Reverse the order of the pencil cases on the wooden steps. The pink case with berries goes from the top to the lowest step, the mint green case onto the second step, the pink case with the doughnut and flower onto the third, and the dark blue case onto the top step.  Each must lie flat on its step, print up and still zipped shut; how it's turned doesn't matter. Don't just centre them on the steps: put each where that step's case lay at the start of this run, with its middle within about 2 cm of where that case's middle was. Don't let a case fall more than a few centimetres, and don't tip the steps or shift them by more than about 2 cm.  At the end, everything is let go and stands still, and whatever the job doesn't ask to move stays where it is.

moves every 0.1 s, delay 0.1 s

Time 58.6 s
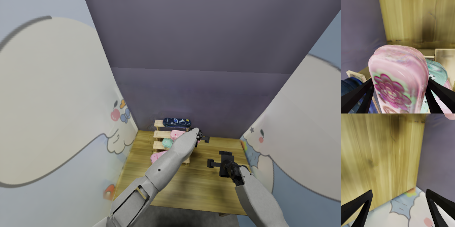C544 R576676325507582557510442581089e598647189 L537679369509588547479548415078e462640261 E500544

R499501498 L502499501
R499501498
R499501498
hold
hold
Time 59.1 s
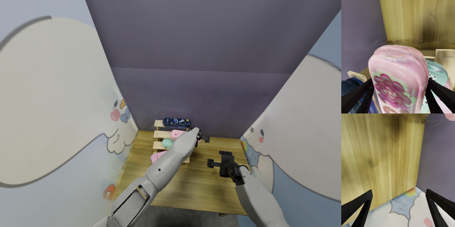C544 R576676325507582557510443581089e598647190 L537679369510588547479548415077e463640261 E500544

hold
L500506505
L500510510
L500509507
L500507506
L501507506
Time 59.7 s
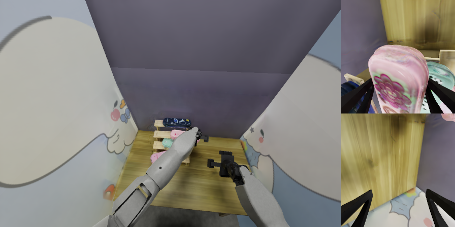C544 R576676325507582557510443581089e598647190 L537682372510588547479548415077e464639262 E500544

L501507507500500501490
L500506505
L501505504
L501505504
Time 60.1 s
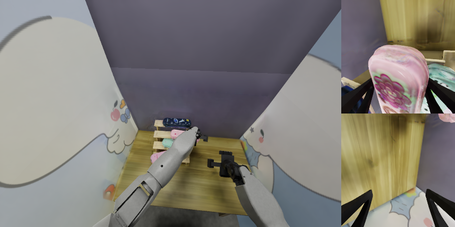C544 R576676325507582557510443581089e598647190 L537684375509588547479548415077e466638263 E500544

L501505504e499497505
L501505505e498496506
L499504504
L498503501
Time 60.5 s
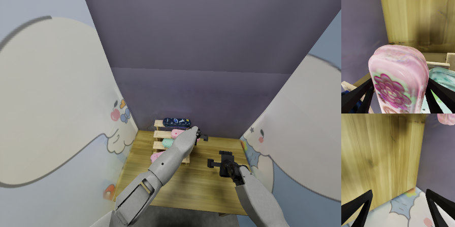C544 R576676325507582557510443581089e598647190 L538685377510587547479548415077e466637265 E500544

L498503499
L498502499
L498502498
L498503498
L499503498
L500502499
hold
L499501499500500500514
L499501499500501500514
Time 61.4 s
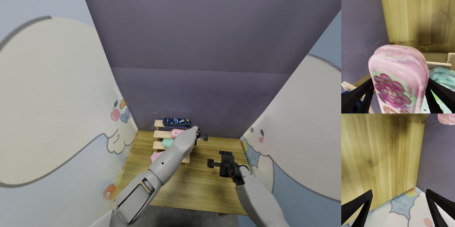C544 R575676325507582557510443581089e598647190 L538686377510587548478549415078e466637265 E500544

L500500500500500500512
hold
hold
hold
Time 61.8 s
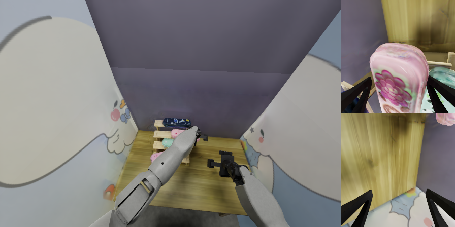C544 R575676325507582557510443581089e598647190 L538686377510587548478549415089e466637265 E500544

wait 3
L498494495
L496487491
L496481489
L495481489
L493474485
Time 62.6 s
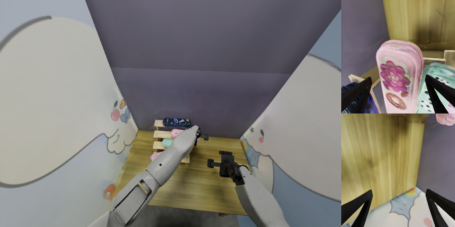C544 R575676325507582557510443581089e598647190 L538680374510587548479549415089e463638264 E500544

L490467481
L477463483
L466464487
L455468490
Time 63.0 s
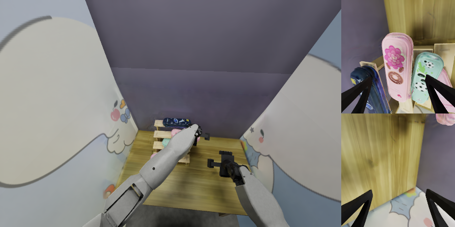C544 R576676325507582557510443581089e598647190 L534667366511587547478549415089e454638263 E500544

L451470492
L452471491
L455472490
L463475492
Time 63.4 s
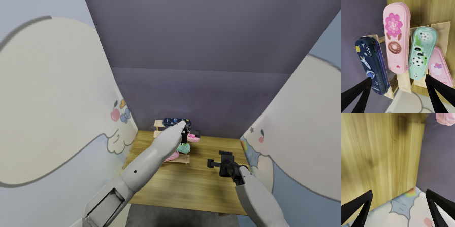C544 R576676325507582557510443581089e598647190 L516654363510587548479549415089e440637261 E500544

L469478494
L484489496
L496497497e491496502
L501501498e496497502
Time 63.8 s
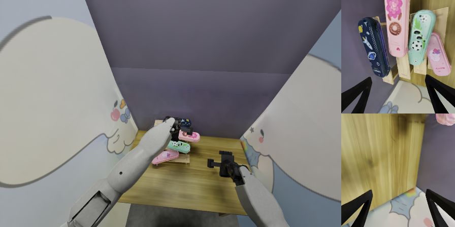C544 R576676325507582557510443581089e598647190 L506647361509587549479549416089e431636260 E500544

hold
L497498502
L498498502
hold
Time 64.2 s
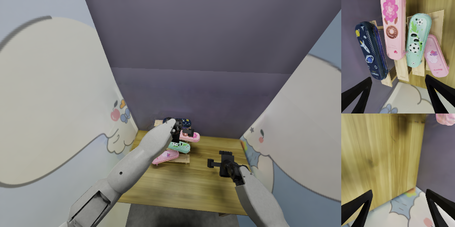C544 R576676325507582557510443581089e598647190 L507648360510588547478548415089e430635260 E500544

hold
hold
hold
hold
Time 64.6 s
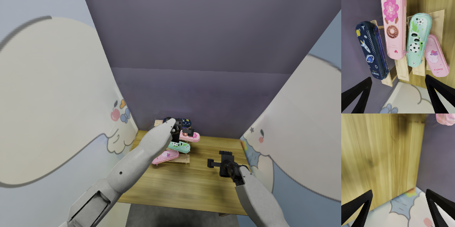C544 R576676325507582557510443581089e598647190 L507648360510587547478548415089e430635260 E500544

hold
hold
hold
hold
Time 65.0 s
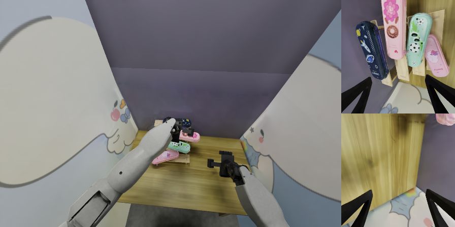C544 R576676325507582557510443581089e598647190 L507648360510587547478548415089e430635260 E500544

hold
hold
hold
hold
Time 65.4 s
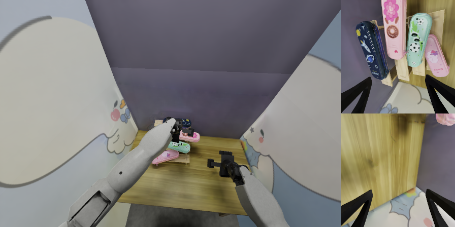C544 R576676325507582557510443581089e598647190 L507648360510587547478548415089e430635260 E500544

done
